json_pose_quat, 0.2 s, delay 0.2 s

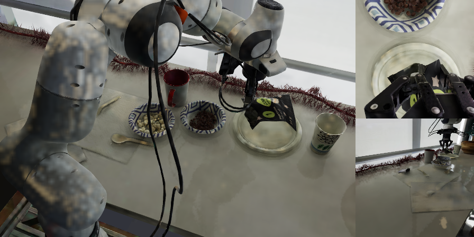R 592 -273 90, -4 1 -100, 99 13 -3, 29. Camera -268 -374 912, 63 25 -73, 37 -93 0
{"arm": {"position": [0.592, -0.273, 0.090], "rotation": [0.018, -0.659, -0.752, 0.007], "gripper": 0.029}}

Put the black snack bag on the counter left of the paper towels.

{"arm": {"position": [0.583, -0.222, 0.176], "rotation": [0.016, -0.621, -0.784, 0.011], "gripper": 0.000}}
